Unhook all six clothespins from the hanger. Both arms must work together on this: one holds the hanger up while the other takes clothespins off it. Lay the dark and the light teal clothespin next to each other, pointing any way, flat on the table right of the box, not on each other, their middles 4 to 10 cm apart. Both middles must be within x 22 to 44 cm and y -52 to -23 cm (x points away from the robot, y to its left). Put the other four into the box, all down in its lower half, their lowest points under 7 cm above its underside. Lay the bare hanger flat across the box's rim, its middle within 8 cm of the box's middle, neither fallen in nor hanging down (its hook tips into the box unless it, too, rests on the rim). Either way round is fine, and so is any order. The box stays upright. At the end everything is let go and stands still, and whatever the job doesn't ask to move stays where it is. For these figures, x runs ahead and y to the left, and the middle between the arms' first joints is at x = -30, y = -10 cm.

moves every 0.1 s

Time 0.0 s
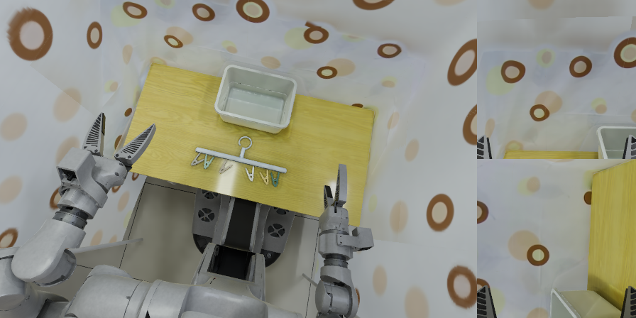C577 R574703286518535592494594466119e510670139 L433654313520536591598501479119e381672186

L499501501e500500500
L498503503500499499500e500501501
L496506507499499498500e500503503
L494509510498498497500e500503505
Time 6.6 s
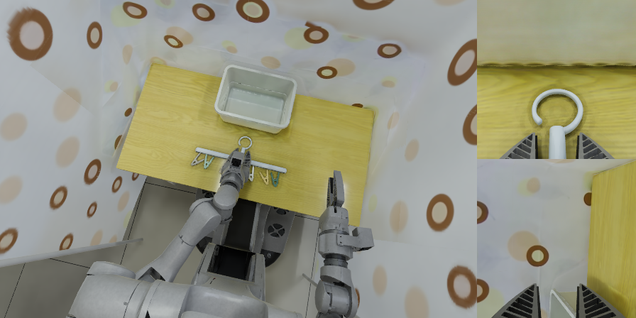C577 R574704286519535592495594466034e522668130 L505767323518570569597500475035e426707210

L500502500
L500502500
L500503499
L500500500
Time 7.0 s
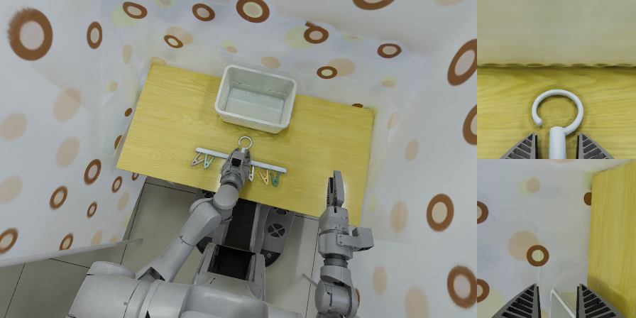C577 R574703286519535592495594466034e522668130 L505768323518570569597500475035e425707210

hold
hold
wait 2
L500499500
L500499500500500500465
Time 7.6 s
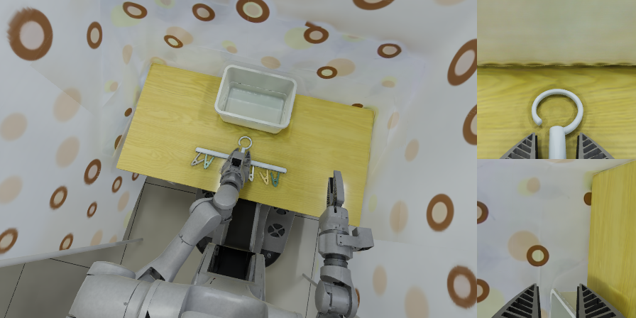C577 R574703286519535592495594466034e522668130 L505768323518570569597500475025e426707210

L500499500500500499465
L500499500500499499486
L500500500500499500487
L500500500500500500487
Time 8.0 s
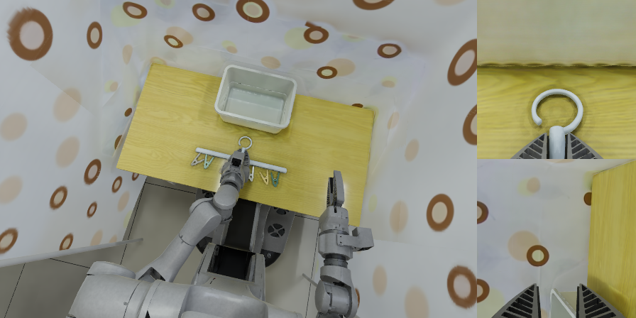C577 R574703286519535592495594466034e522668130 L505767323518570569597500475014e426707210

L500500500500500500487
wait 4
L500498500
L499497499
L499491497
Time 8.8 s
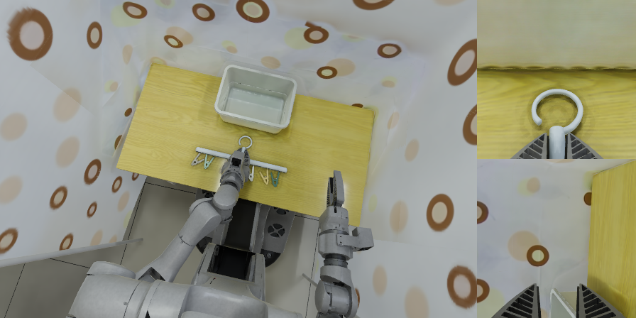C577 R574703286519535592495594466034e522668130 L505766323518570569597500475014e426707210

L498487495
L497478496501499500490
L495472496502499499490
L493465497503500498490
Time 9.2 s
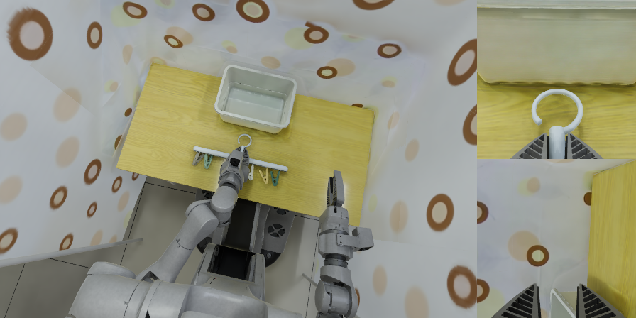C577 R574703286519535592495594466034e522668130 L504758322518568571597499476014e426707208

L491461499505500498490
L488458504507499499490
L488457505508498498490
L488456510508498498490
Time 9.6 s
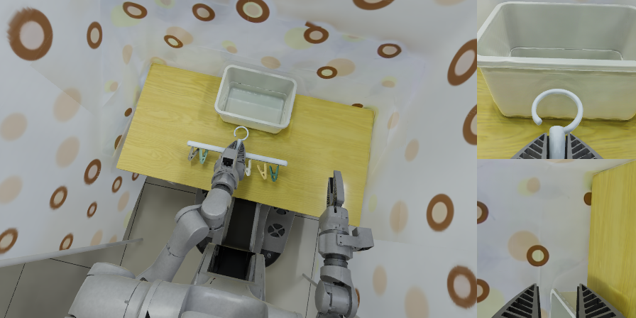C577 R574703286519535592495594466034e522668130 L500738324520560578597497477014e423706205

L489455514509499498490
L488455521509499498490
L488454526510499497490
L491453528510499496490
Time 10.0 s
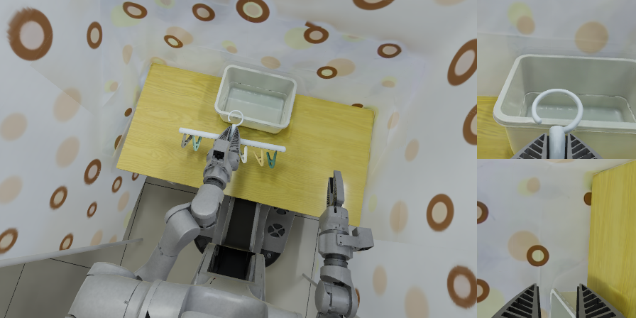C577 R574703286519535592494594466034e522668130 L495720332520548585598497479014e421706208

L492452530510499496490e502502516
L492451531510499497490
L491451531510498497490
L492452530510498497490
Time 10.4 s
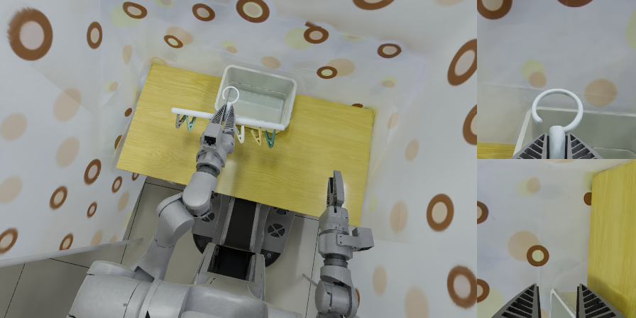C577 R574703286519535592494594466034e522668130 L492701345520535591598495480014e422706215

L492451530510499496490
L491449531510499496490
L492449531510499496490
L493450530511499496490
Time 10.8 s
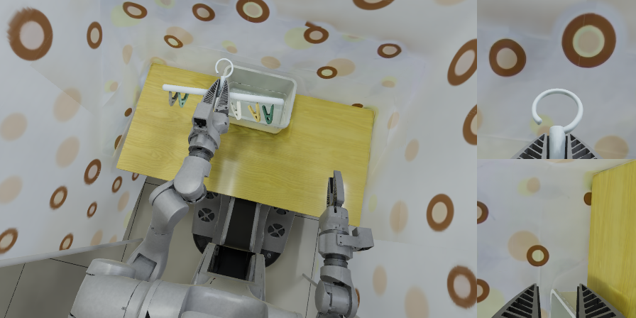C577 R574703286519535592494594466034e522668130 L488682357520521596598492481014e423707224

L492451530511499496490
L491452531510498497490
L492451531510498497490
L493455527509499497490e499494527
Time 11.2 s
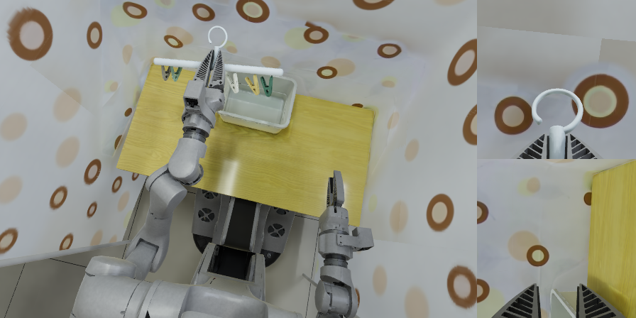C577 R574703286519535592494594466034e522668130 L485663369518507598598490483014e423705234

L493461523508499497490
L495473516506500498490
L497482511504500499490
L499491506
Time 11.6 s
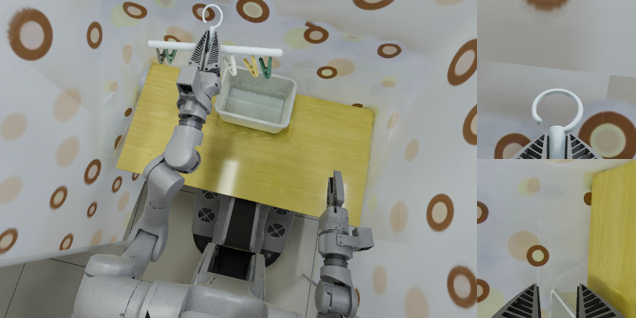C577 R574703286519535592494594466034e522668130 L483654374518500598598489482014e423704240

L500496502
hold
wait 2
R501499502501500499500e501502501
R504497510504500496500e502510505
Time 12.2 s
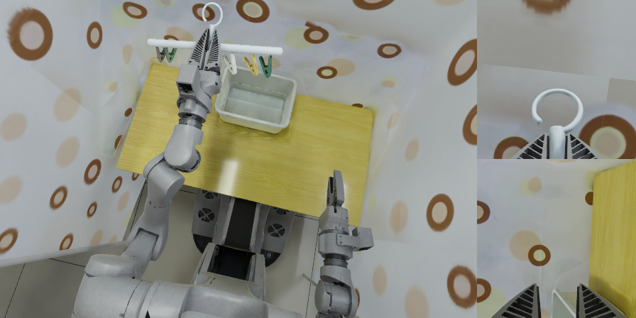C577 R574703287519533592495594467034e523670131 L483653375518500598598489482014e423704241

R509495520507499492500e505520512
R511489530511499489500e508530519
R508483539514497485500e510536526
R503478546517496483500e513541533
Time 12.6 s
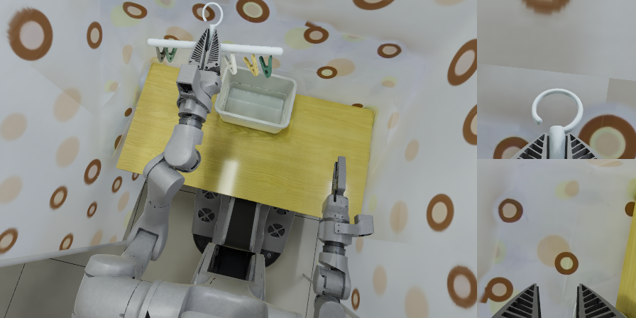C577 R578698299521514597513598483034e526681139 L483653375518500598598489482014e423704241

R494473552519494481500e515544541
R485468556520492479500e517544548
R475464557521490477500e519543555
R463464556521488476500e521538560
